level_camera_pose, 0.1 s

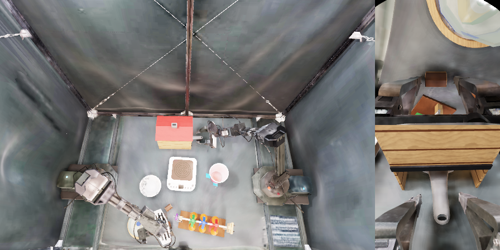R 83 1200 497, -91 41 1, 1 1 100, 50. L -77 1219 21, 12 99 6, -36 -1 93, 56. Camera 1233, 2 90 43, 100 -2 0
R521800374409541501501501600050 L481805255512599506464499593056

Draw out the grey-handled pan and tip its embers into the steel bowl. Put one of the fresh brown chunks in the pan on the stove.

R521800374409541501501501600046 L481805255512599506464499593053
